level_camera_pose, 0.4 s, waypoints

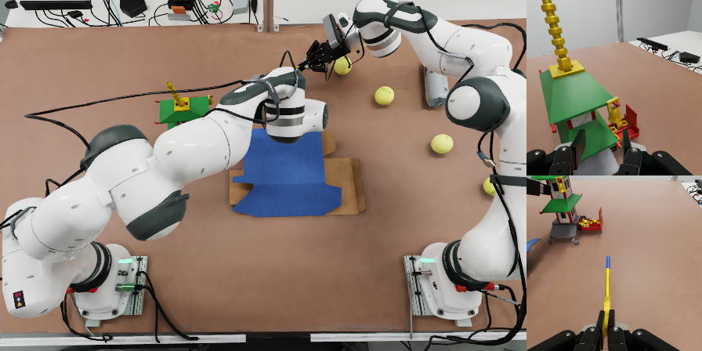R 128 927 769, -82 56 -14, -15 1 99, 7. L -141 861 558, -85 39 35, 41 7 91, 43. Camera 1039, -1 94 35, 100 1 0
R532732442418556486485501599007 L465715389415539535541507591043

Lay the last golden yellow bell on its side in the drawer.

R532732442418556487485501599000 L466714392416534542544500590043
